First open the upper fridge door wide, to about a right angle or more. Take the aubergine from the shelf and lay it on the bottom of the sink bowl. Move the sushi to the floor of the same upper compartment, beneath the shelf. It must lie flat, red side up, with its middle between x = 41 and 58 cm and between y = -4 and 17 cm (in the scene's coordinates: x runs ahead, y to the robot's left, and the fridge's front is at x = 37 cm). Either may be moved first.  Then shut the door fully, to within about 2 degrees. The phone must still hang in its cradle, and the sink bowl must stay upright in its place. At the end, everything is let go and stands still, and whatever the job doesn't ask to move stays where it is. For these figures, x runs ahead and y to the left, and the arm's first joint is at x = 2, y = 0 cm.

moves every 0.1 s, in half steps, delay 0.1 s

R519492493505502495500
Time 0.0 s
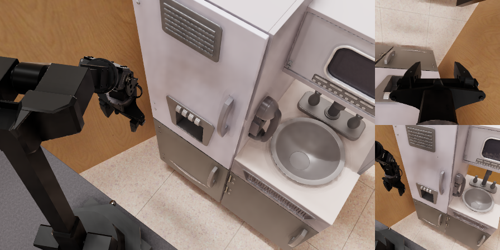C562 R470661335491599506413489549056

R538482484509504493500
R566468471516508485500
R591456463523510480500
R603450457527514476493
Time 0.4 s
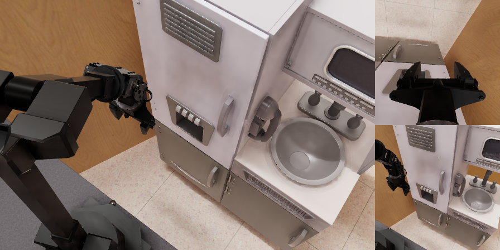C562 R479657332498599513414491550056

R606448455528516473493
R609450457528514471489
R611450460526518470492
R600466478521516477491
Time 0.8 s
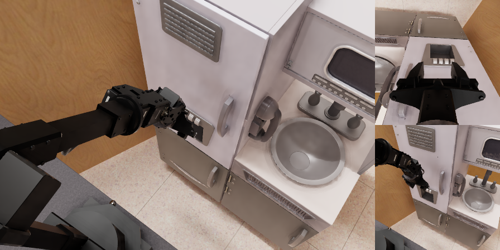C562 R500647325518593531417498555045

R587480496515514481494
R566500518508510489494
R552514534503506495500
R536520533
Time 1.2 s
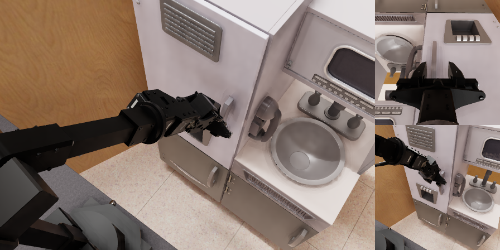C562 R515644326531587538421501561036

R529516528
R517510516500500500466
R507504505500500500466
R504500499502502500481
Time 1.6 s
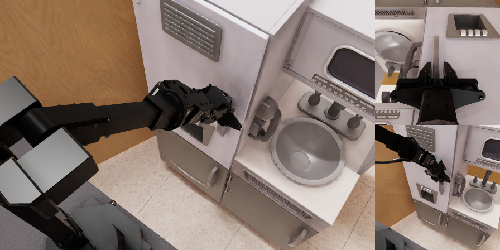C562 R520646329531587538421501562011

R502500502502500500491
R504500501502500500491
R504500499502502500491
hold
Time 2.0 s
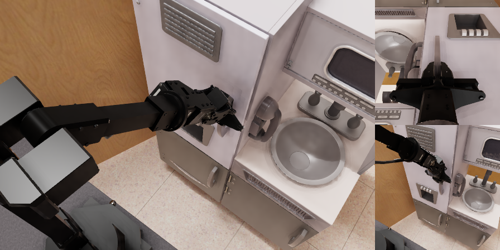C562 R520646329531587538421501561011

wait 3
R491500493500506500491
R481500485500512500491
R465500473502520500491
R452502463500524500491
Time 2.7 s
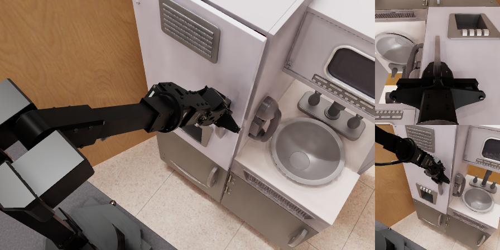C562 R518646328533587536424502565011

R446502464500524500491
R444502468500522500491
R441500471500522500491
R437502472498522500491
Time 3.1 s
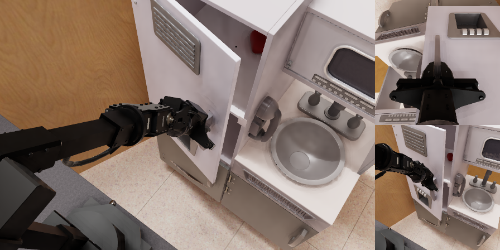C562 R509646322540587529439502579011

R427502475498524500491
R419502476498524500491
R406502482500524500504
R397500488500526498500
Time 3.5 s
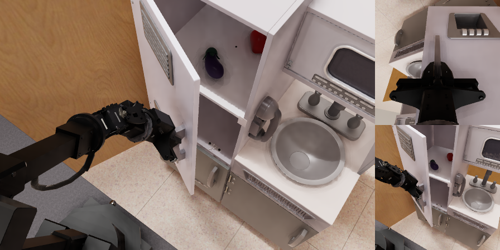C562 R495646317546587518461502592011

R392500499499526496500
R390500509499524494500
R392500521497526492500
R393500529497524492500
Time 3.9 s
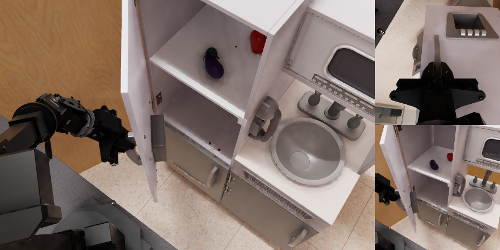C562 R475646316551586504492500600012

R397500541497526492505
R398500548497524492500
R406500559497524494500
R413500566497524494500
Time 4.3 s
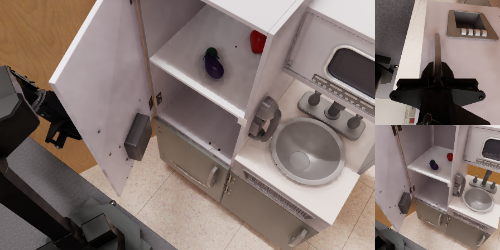C562 R456646322553583486523502597013

R428498568499520496500
R441498564500514498500
R462498553500508500504
R474498543502502500500
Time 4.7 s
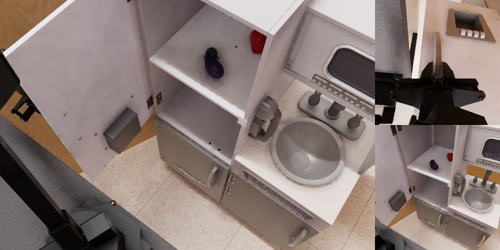C562 R441646333552581473544502590015

R488498528502496502527
R497498517500492502526
R503498506502498498516
R505498503
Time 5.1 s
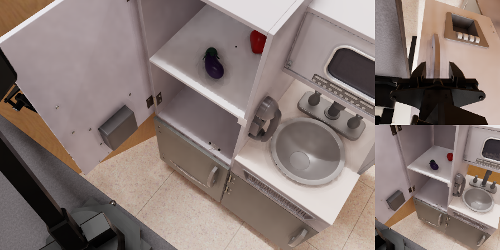C562 R439646337551582474542502591039

R505500503
R505500503
hold
hold
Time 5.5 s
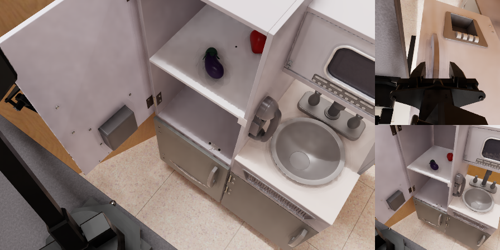C562 R439646337551582475542501591040

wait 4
R491486507
R482472515
R472466500501490504500
R465466481501478506500
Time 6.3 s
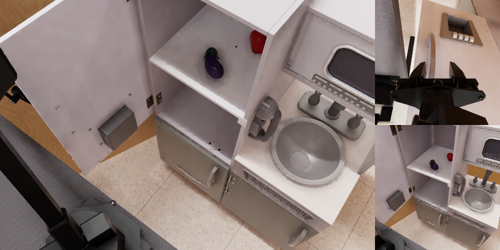C562 R437643340551583477541501591040

R461468447499460508500
R464468423498446511500
R482478410496440511500
R497486405496438511500
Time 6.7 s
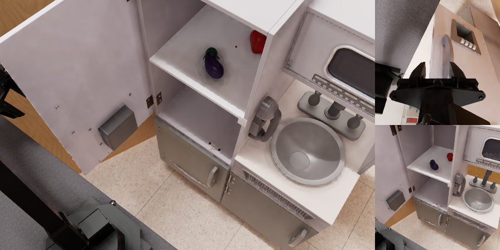C562 R431638329552585490511505599040

R525488413496442511500
R543490424496442511500
R571494448497444509500
R590496470497446509500
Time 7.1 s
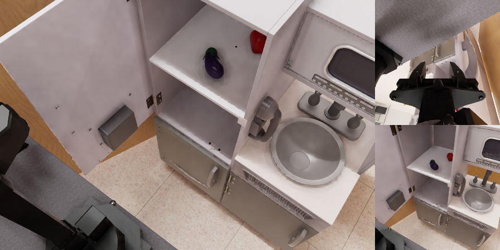C562 R436636313547588508467509594040

R603498498497450509500
R609498523499454506500
R606498542501462504507
R597500549503468506507
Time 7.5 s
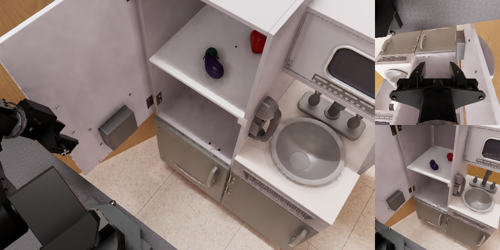C562 R455636315536591523430510570042

R591500552505474503506
R589502549504476501500
R582502548502476502505
R580502548502478502500
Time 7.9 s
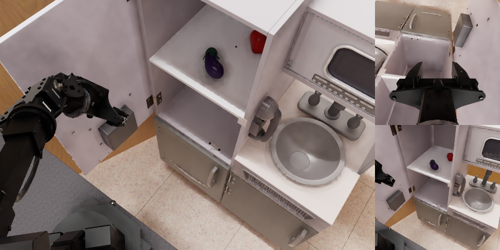C562 R475636327526590534411509544050

R578502548506478501505
R578504548506478501500
R580506546506478501500
R580506546508478499500
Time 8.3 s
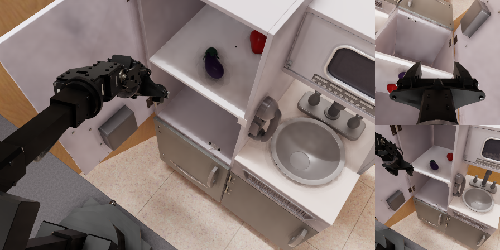C562 R487636336518589542403508524055

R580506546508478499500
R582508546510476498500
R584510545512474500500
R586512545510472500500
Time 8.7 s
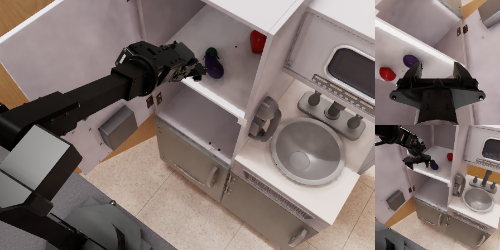C562 R505637349508584553401511499055

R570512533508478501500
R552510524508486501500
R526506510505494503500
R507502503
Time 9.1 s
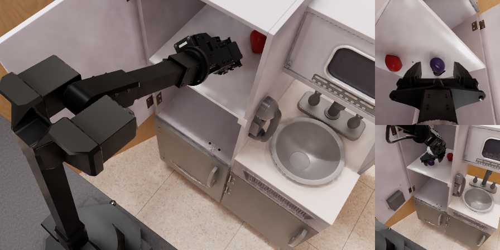C562 R515639354502582557402512486055

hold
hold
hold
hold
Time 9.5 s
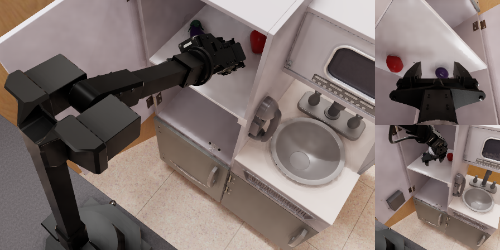C562 R516639354502582557402512486055

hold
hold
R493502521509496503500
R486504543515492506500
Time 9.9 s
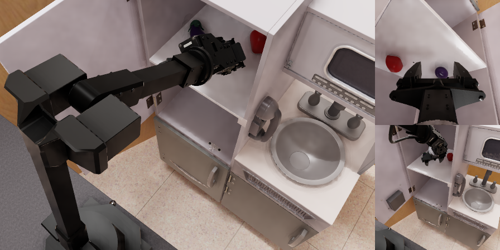C562 R515639356500580560402510486055

R478504568522486511500
R471502588528482514500
R471502575522484511500
R478502556515488508500
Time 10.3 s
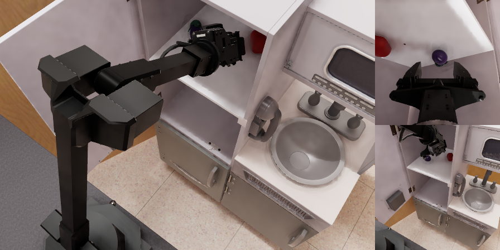C562 R513639369490569572402506480055

R488498528509494505500
R495502507
R496502501
R496500501
